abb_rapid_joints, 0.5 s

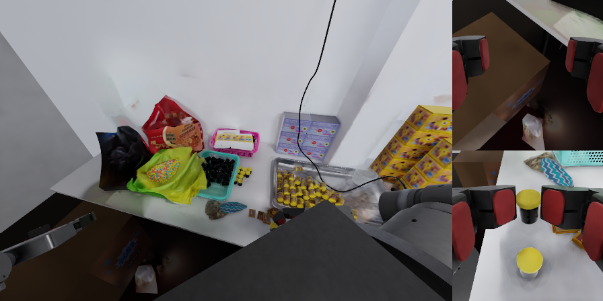R joints 36 -68 106 97 -61 53 -122, 317 -340 81, 62 64 -45, 72 -69 0, 9. L joints -101 -115 92 -123 23 85 8, 707 428 104, 73 3 -68, 2 -100 -1, 106. Torso joints 559. Base. Head -27 38. Camera 127 -28 756, 70 -34 -63, -45 -90 -2
T_ROB_R: MoveAbsJ [36.3,-68.3,106.2,96.9,-60.9,52.7,-122.0], vmax, fine, tool0;
T_ROB_R: g_MoveTo 8.5;
T_ROB_L: MoveAbsJ [-100.7,-115.2,92.5,-123.3,23.5,85.0,8.2], vmax, fine, tool0;
T_ROB_L: g_MoveTo 106.0;
Set_torso [559.2];
Set_base [0.0,0.0,0.0];
Set_head [-27.0,38.0];

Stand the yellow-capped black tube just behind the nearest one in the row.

T_ROB_R: MoveAbsJ [37.1,-68.9,106.1,94.9,-60.7,53.4,-123.5], vmax, fine, tool0;
T_ROB_R: g_MoveTo 2.5;
Set_head [-26.9,37.9];
